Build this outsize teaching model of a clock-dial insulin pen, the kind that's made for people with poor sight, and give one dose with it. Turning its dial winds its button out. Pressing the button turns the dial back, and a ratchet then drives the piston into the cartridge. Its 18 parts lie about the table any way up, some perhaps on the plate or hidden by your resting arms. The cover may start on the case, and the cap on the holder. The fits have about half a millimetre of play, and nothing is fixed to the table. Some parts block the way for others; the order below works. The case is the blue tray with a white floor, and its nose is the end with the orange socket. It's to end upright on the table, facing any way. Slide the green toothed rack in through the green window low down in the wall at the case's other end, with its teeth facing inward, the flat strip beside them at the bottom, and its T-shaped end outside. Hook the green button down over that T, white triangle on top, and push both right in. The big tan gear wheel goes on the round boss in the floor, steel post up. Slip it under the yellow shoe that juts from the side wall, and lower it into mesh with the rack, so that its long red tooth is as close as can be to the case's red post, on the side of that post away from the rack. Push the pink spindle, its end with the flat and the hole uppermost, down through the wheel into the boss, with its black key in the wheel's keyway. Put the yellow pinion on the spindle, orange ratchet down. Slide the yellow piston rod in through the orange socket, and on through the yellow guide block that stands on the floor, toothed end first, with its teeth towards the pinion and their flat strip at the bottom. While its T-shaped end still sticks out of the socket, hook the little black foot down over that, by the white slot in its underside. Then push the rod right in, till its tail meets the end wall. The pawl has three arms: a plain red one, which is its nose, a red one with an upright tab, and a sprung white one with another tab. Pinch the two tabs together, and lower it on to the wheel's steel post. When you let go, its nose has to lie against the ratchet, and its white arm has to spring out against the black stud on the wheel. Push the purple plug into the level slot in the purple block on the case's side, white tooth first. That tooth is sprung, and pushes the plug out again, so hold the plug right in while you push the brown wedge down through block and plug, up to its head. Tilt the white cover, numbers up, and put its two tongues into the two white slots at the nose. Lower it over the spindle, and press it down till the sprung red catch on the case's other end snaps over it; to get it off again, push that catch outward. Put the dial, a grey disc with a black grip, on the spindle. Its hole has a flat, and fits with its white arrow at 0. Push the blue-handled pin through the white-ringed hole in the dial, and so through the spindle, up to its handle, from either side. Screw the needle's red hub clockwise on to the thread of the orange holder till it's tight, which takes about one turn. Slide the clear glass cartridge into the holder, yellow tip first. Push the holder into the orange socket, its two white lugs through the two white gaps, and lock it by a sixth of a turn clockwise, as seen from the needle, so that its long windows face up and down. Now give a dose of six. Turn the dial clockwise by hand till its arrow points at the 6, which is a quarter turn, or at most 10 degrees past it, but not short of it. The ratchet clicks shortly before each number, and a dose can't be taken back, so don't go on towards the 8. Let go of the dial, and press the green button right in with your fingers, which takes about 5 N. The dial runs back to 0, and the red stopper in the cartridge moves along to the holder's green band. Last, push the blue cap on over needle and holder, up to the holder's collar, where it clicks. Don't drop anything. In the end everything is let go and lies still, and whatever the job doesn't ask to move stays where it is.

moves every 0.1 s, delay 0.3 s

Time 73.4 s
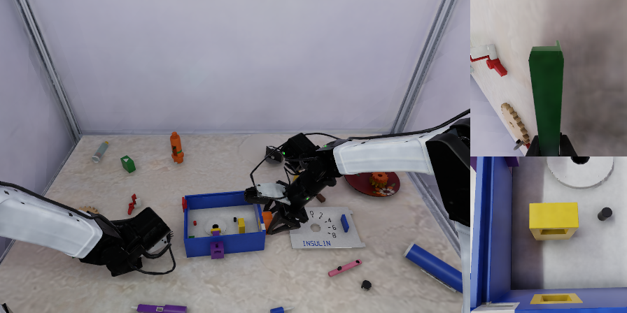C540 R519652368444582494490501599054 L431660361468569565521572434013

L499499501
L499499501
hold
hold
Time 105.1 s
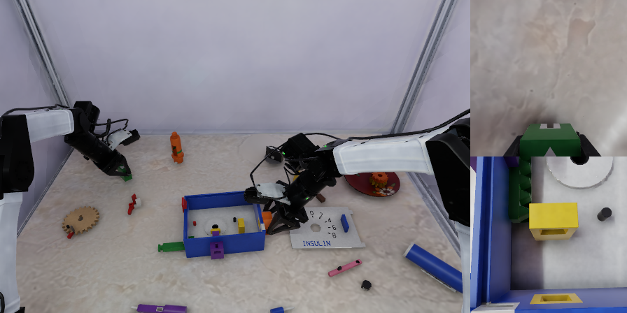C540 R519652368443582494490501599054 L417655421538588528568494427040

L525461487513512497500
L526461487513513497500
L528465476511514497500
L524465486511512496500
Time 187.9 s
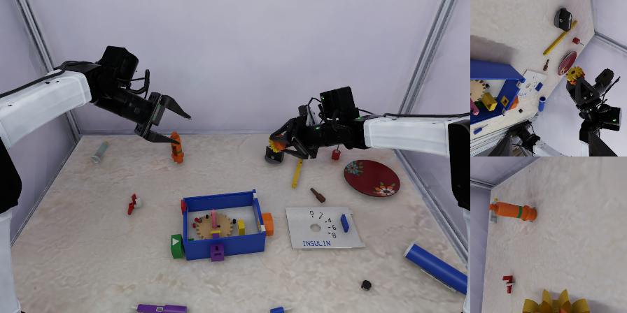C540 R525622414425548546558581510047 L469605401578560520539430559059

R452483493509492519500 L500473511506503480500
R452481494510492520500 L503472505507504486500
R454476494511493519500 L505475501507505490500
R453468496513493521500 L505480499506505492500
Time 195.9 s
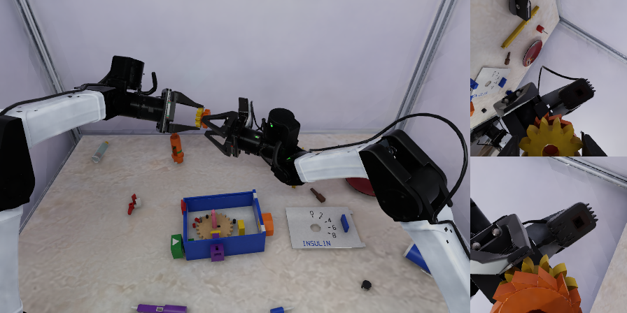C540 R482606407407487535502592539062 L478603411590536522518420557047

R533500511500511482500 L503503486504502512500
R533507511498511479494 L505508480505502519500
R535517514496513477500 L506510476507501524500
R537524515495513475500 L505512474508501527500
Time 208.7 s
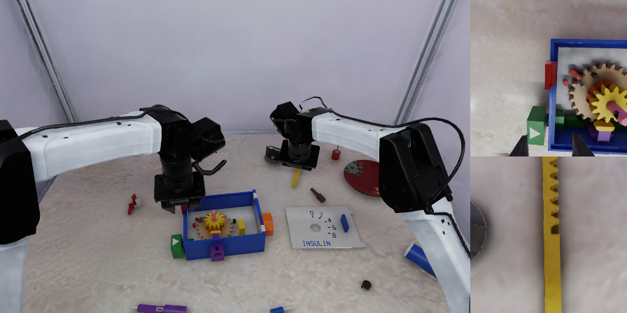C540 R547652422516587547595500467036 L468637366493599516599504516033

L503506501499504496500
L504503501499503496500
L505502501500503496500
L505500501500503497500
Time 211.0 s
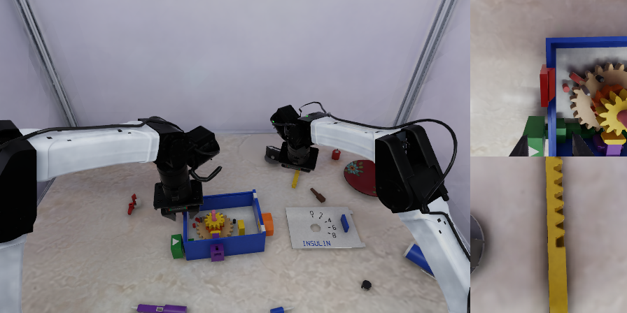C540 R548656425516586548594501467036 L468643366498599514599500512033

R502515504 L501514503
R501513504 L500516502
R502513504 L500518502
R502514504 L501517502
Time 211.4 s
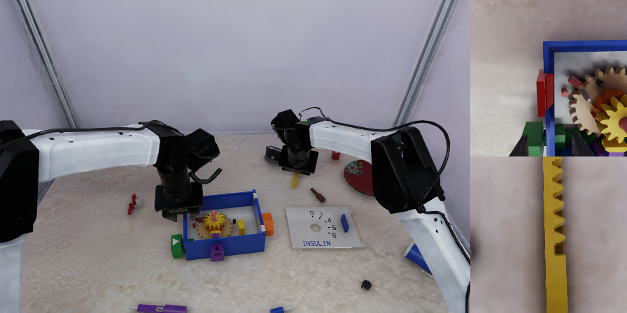C540 R548659426516586548594501467036 L469645367499599515599499512033

R502514503 L501516502
R502513503 L500516501498500502500
R502512502 L500515501498500503500
R502512502 L499515500497500503500
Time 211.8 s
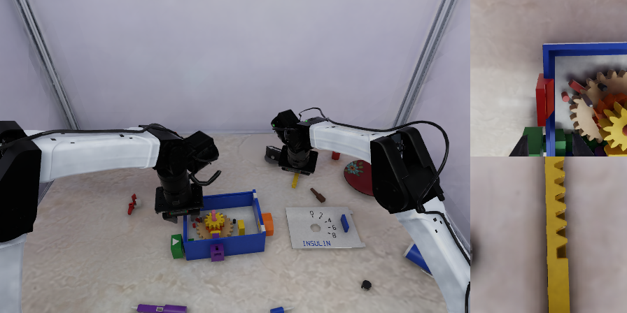C540 R548660426516586548594501467036 L469647367500599515599498512033

R502512502 L499515500497500503500
R502511501 L499514500497500503500
R501507500 L500513500498500503500
L500512500498500502500
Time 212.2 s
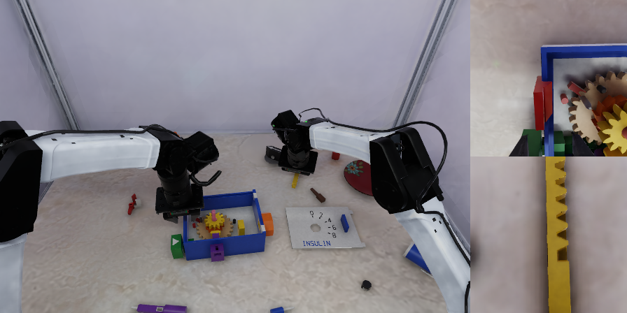C540 R548661427516586548594501467036 L469647367500599516599498512033

R499499500501500500495 L501506500499500501495
R499499500501500500495 L501500501500500500495
R499499500501500500494 L501498501501500500494
R500500499500500500494 L501498501501500500494
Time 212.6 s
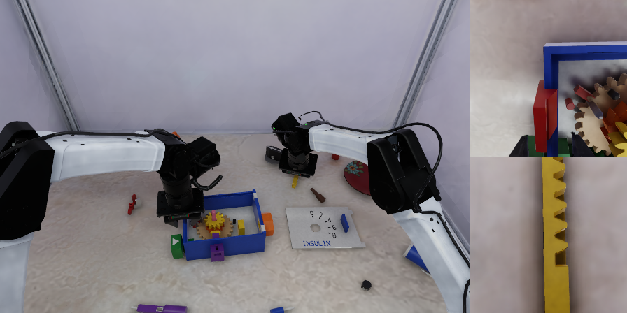C540 R549663427516587547595500467035 L468651367498599513599501513032

R500500498500500500494 L501498501501500500494
R501500498500500500494 L501498501501500500494
R501500498500500500494 L501498501501500500494
R501501497499500500494 L501498501501500500494
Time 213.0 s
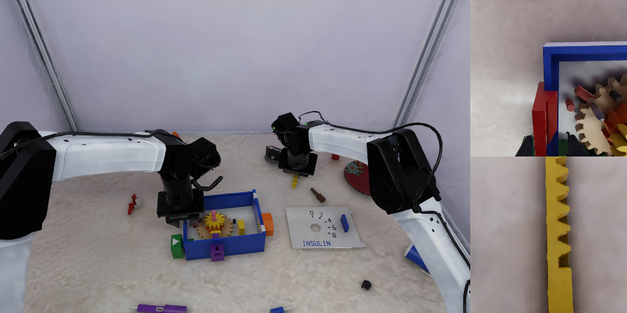C540 R549663427516586548595501467027 L468651367498599513599501513024

R501500497499500499494 L501498501501500500494
R501499497499500499494 L500498501501500500494
R501499497499500499494 L500498501501500500494
R501500497499500499494 L500498502501500500495
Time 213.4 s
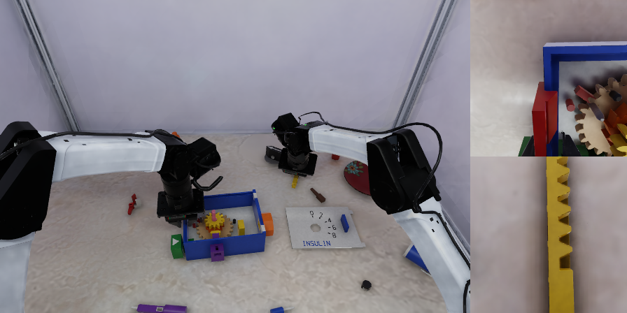C540 R549663428516586548595501467019 L468651367498599513599501513017

R502500498499500499495 L500498501501500500495
R502500498499500499495 L499498501500500500495
R502499498499500500495 L499499500500500500495
R501500498499500500507 L499499500500500500495
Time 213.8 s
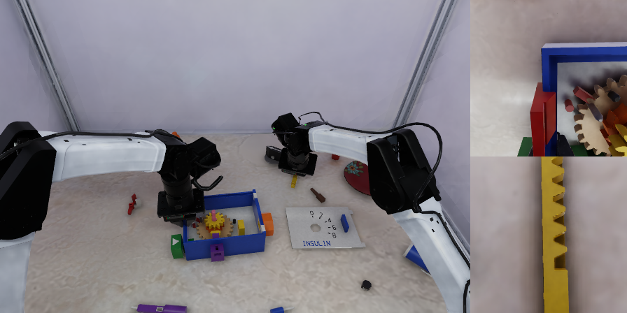C540 R549663428516586548595501467013 L469651367498599513599500512009

R501500498 L500499500500500500495
R501499497 L500499500500500500507
R501500497
R501500498
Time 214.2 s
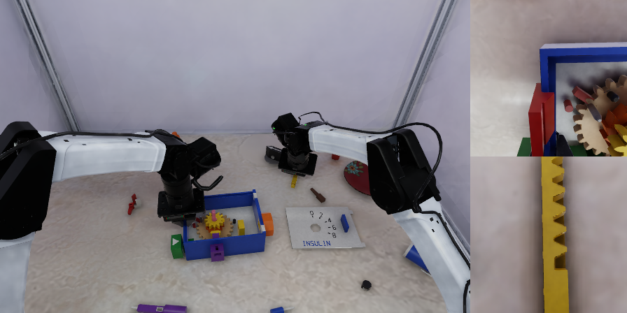C540 R549663428516586548595501467013 L469651367498599513599500512008

R500500499
hold
hold
R499479500
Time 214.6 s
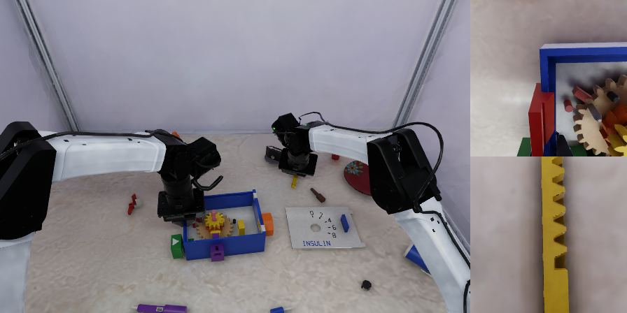C540 R549663427516586548595501467013 L469651367498599513599500512008

R500459500
R502457488501492500500
R504457480503485501500
R505462473505478502500
R501465478508475504500
R497470486510473506500
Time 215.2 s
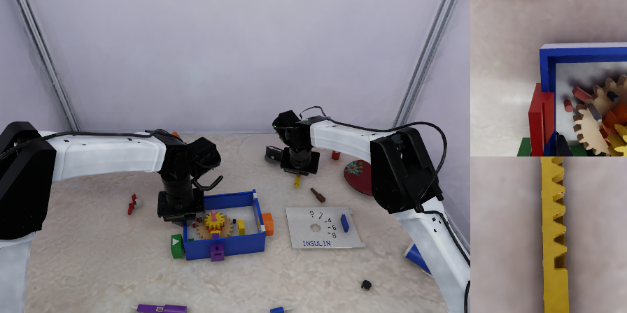C540 R551660422517589543595496470013 L469651367498599513599500512008

R497476488510472506500
R496479488509472506500
R495478489509471506500
R494477491510471506500
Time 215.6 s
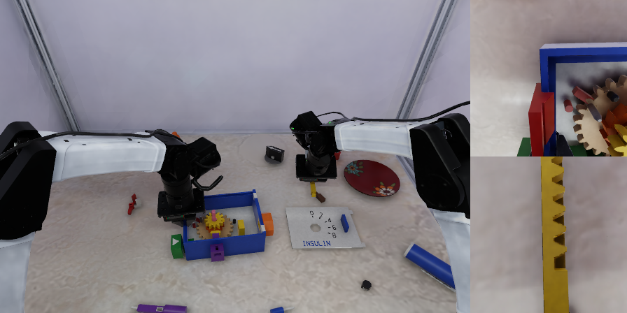C540 R555654408508590542600495492013 L469651367498599513599500512008

R493478491510470506500
R493481491509470506500
R493482491508470505500
R493484492508470505500
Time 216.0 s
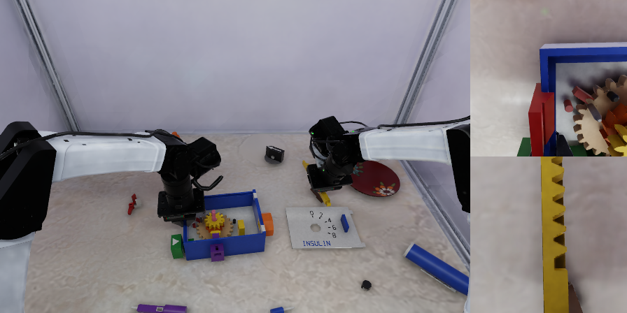C540 R558651398494591542598498518013 L469651367498599513599500512008

R493485491508470505500
R492487491508470505500
R492488491508470505500
R491489491507470505500
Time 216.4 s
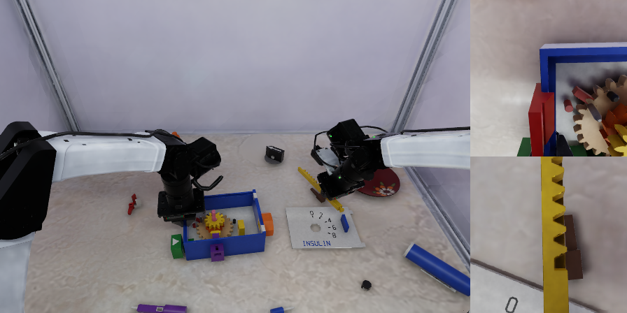C540 R560650390482590539591500542013 L469651367498599513599500512008

R492489490507469505500
R492491490506469505500
R493493488505469505500
R492495487504469504500
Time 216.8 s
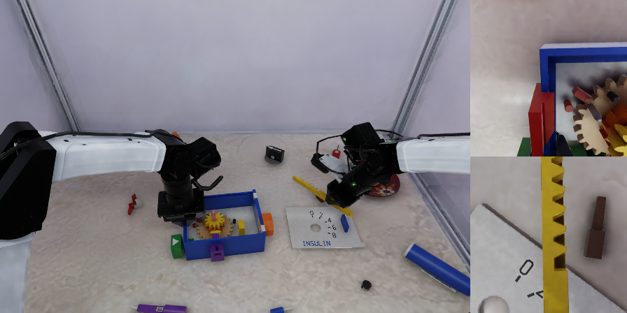C540 R561649384471590534577501564013 L469651367498599513599500512008

R492496487504469504500
R491497488504469504500
R491497490504469505500
R490499492503469505500
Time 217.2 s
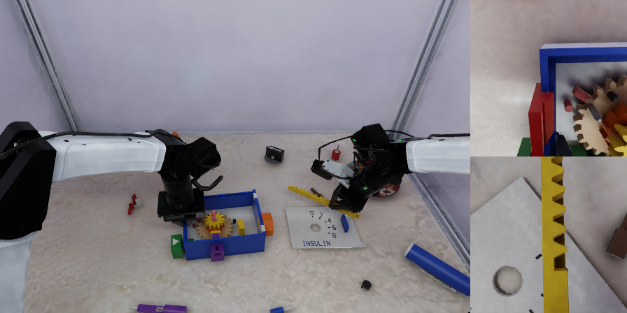C540 R561648379462589525557501582013 L469651367498599513599500512008

R489500494503469505500
R487502498502469505500
R487502501502470505500
R483502501502470506500
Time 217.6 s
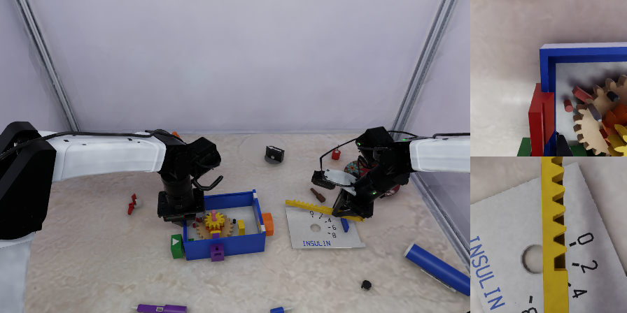C540 R561649374457589514533501594013 L469651367498599513599500512008

R481502500502472506500
R482501501502478506500
R481500502501485506500
R480498503501490505500
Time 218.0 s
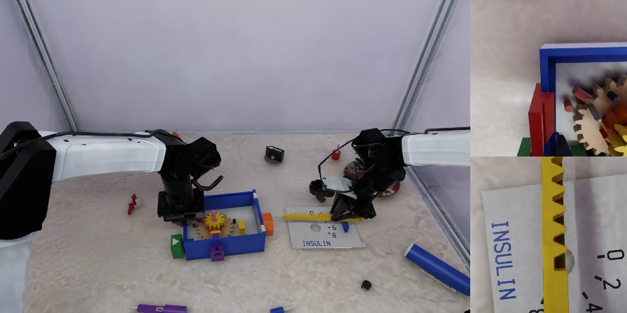C540 R560651372454589502507501600013 L469651367498599513599500512008

R477497504501493506500
R477497506501494506500
R478498506501495506500
R478499507500496505500
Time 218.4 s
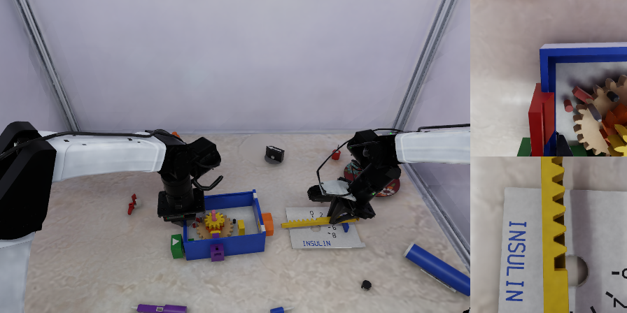C540 R558652370454589496493501600013 L469651367498599513599500512008

R480498508500497505500
R483498509501498505500
R486498509501499505500
R487498509500499505500
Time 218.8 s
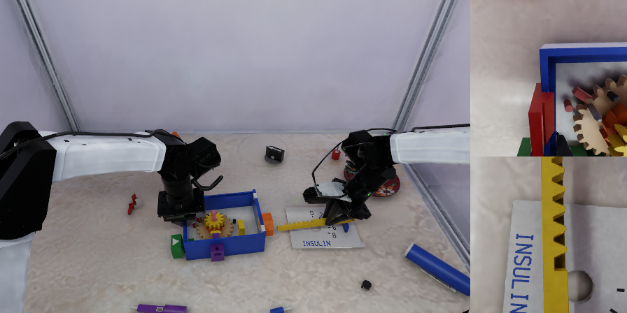C540 R555652369454589495489501599013 L469651367498599513599500512008

R487498509500499505500
R487498509500499505500
R489498507500499505500
R492499504500500504500
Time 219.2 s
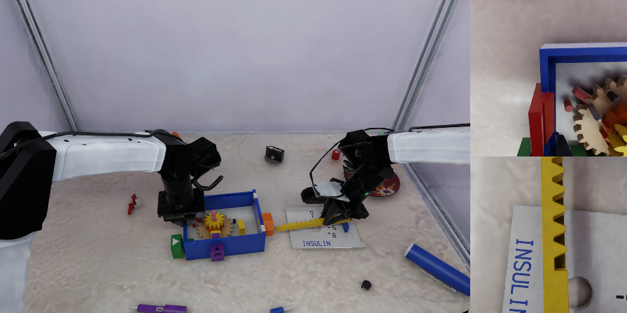C540 R554652369454589494488500599013 L469651367498599513599500512008

R495498503
R497499503
R499500502
hold
